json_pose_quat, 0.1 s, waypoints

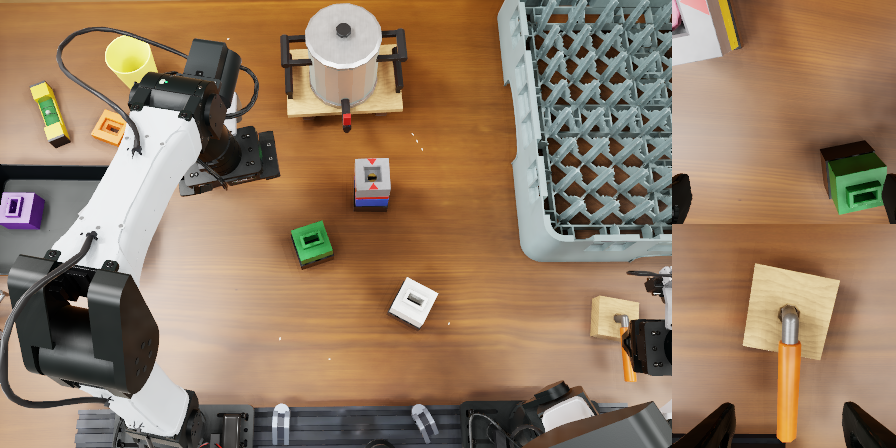R 110 -401 100, 19 1 -98, -1 -100 -1, 54. L 348 166 139, 7 -11 -99, 16 -98 12, 91. Camera 33 24 898, 30 0 -95, -1 -100 -1
{"right": {"position": [0.110, -0.401, 0.100], "rotation": [0.003, -0.995, 0.005, -0.097], "gripper": 0.054}, "left": {"position": [0.348, 0.166, 0.139], "rotation": [0.055, 0.995, 0.080, 0.032], "gripper": 0.091}}

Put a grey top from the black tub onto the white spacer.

{"right": {"rotation": [0.000, -0.996, 0.005, -0.091]}, "left": {"position": [0.341, 0.166, 0.139], "rotation": [0.065, 0.993, 0.100, 0.025], "gripper": 0.092}}
